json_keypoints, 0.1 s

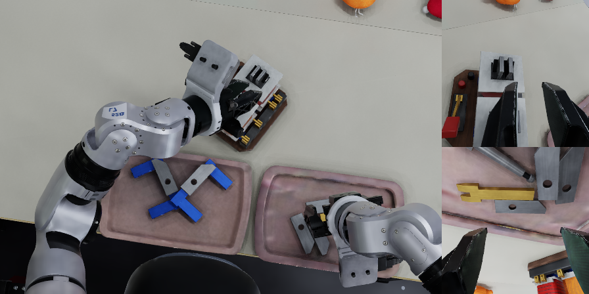R 233 -161 58, 28 9 -95, -32 95 0, 64. L 366 -17 131, 58 -59 -56, -49 -80 34, 21. Camera 84 -18 916, 24 3 -97, 14 -99 0
{"right": {"points": [199.0, -171.9, 172.6, 246.2, -200.5, 58.1, 219.5, -120.8, 58.0]}, "left": {"points": [296.8, 53.6, 198.2, 356.3, -33.7, 137.8, 376.5, -0.6, 123.9]}}

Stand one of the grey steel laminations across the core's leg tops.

{"right": {"points": [203.0, -171.1, 161.4, 251.9, -202.7, 47.0, 223.7, -116.3, 47.2]}, "left": {"points": [296.8, 53.5, 198.3, 356.5, -33.5, 137.7, 376.3, -1.1, 124.1]}}
